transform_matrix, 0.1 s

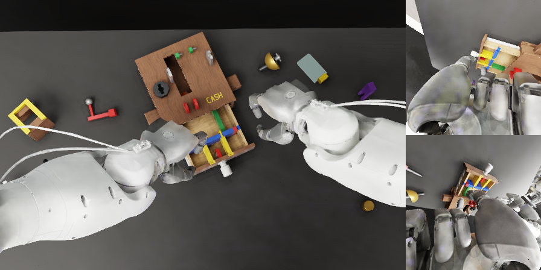R 487 -145 124, -1 22 -98, -100 -3 0, 15, tips -46 -80 192, -42 -100 191, -23 -75 100, -5 -78 94, 15 -85 83. L 423 -6 116, -13 -21 -97, 93 -36 -4, 26, tips -42 80 195, -40 113 195, -17 77 102, 2 78 96, 21 80 84. Camera 260 -6 1026, 23 -3 -97, -11 -99 0
right matrix: 0.032 -0.999 -0.007 0.487 -0.976 -0.032 0.216 -0.145 -0.216 0.000 -0.976 0.124; gripper: 0.015; thumb: -0.046 -0.080 0.192; index: -0.042 -0.100 0.191; middle: -0.023 -0.075 0.100; ring: -0.005 -0.078 0.094; little: 0.015 -0.085 0.083
left matrix: 0.338 0.933 -0.126 0.423 0.910 -0.358 -0.211 -0.006 -0.242 -0.044 -0.969 0.116; gripper: 0.026; thumb: -0.042 0.080 0.195; index: -0.040 0.113 0.195; middle: -0.017 0.077 0.102; ring: 0.002 0.078 0.096; little: 0.021 0.080 0.084

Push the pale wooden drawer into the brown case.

right matrix: 0.033 -0.999 -0.007 0.486 -0.976 -0.034 0.217 -0.145 -0.217 0.000 -0.976 0.124; gripper: 0.017
left matrix: 0.546 0.835 -0.074 0.414 0.826 -0.551 -0.124 -0.024 -0.144 0.007 -0.990 0.103; gripper: 0.028
